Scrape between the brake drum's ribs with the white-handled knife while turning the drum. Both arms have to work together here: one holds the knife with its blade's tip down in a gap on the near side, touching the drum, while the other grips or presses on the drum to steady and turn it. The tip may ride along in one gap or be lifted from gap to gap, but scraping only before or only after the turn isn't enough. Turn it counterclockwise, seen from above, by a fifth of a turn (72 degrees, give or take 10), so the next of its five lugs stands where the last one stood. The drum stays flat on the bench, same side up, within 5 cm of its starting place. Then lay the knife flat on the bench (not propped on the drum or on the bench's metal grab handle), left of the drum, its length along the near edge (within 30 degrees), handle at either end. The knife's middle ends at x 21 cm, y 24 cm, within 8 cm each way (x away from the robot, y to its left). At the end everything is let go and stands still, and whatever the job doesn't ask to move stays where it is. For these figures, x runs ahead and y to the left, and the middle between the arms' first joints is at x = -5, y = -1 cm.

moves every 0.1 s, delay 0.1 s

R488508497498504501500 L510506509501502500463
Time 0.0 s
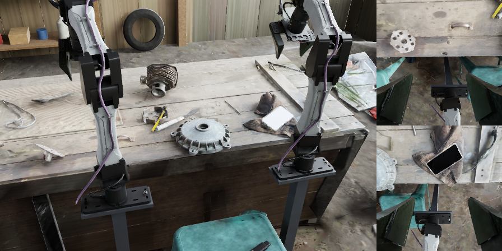C532 R591625564489588546597500523087 L417627520489589545597501522087

R477516494496508501500 L519513518501505500463
R468522491494512502500 L527518526502506499478
R466521490495516502500 L528517529505506500500
R469519491497519502500 L527515531506504500500
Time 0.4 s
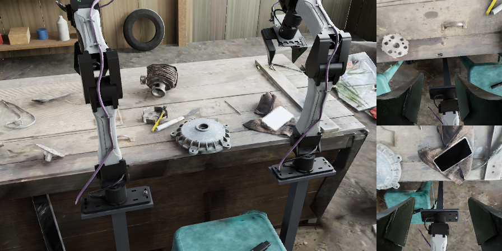C532 R583632562489591540598503520087 L424633524494590543599500514050

R479512493499517502500 L518509525506502500500
R480512494499518502500 L519508526507502500500
R478514494498519502500 L520512528507503500500
R471520491496519502500 L527518531506505500500
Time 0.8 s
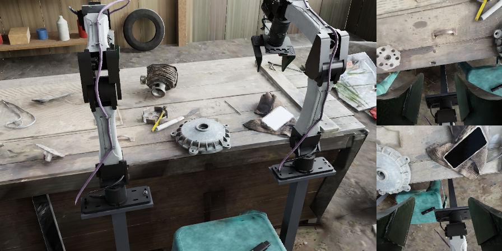C532 R574638559493593536600505507087 L432637531497589546600499508050

R478517493497517501500 L521512527505503500500
R480520496496518501500 L519513529506503500500
R480523497495519501500 L520516531505503499500
R475528495493519500500 L526521533505505499500
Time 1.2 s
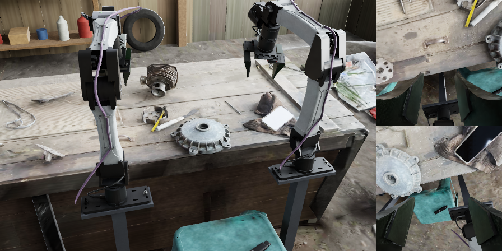C532 R565643556495594533600507494087 L439642538501587549600498501050

R480522496494516500500 L521516528504504499500
R482522496494516500500 L522517528505504499500
R482523495494517500500 L523517530506505499500
R479527493493518500500 L529521532505507499500
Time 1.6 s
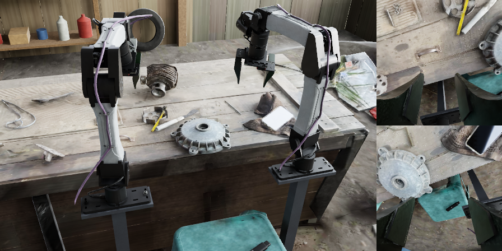C532 R557650555497596527598508480087 L447648545505586551600498493050

R483523494494515500500 L523517527504505499500
R485523495494515500500 L523517528505506498500
R484523494494516500500 L525518529506507498500
R481527492492517500500 L530522532506509498500
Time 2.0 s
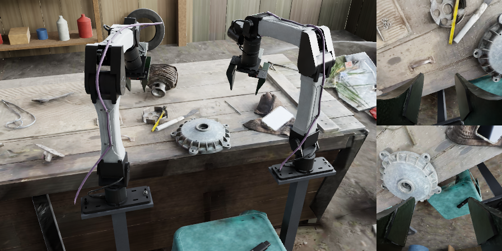C532 R551656554499598522594508467087 L454654552509585553599498486050

R485523492492514500500 L526519526505508498500
R486523492492515501500 L526519526505509497500
R485523491492515502500 L528519527506511497500
R483527489490516502500 L534523531506513497500
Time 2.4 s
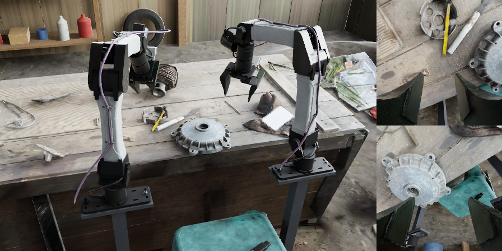C532 R546663554500598518589508454087 L461661559513583554598498480050

R486523490491513501500 L530520524505512497500
R487523490491514501500 L530521524505513497500
R487523490491514501500 L531521525506514496500
R486527489489516501500 L535525528507516496500
